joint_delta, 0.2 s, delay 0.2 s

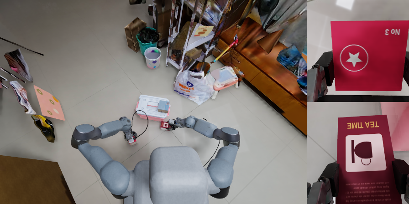R joints -15 56 -68 62 38 1 -27, 446 -54 54, 13 63 -76, 98 -20 0, 56. L joints -5 -43 92 -84 26 -21 42, 323 261 73, -17 -6 -98, -34 94 0, 67. Camera 32 57 1492, 42 0 -91, -2 -100 -1

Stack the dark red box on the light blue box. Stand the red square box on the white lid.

R527410503651502436516493 L439538485437447501568493
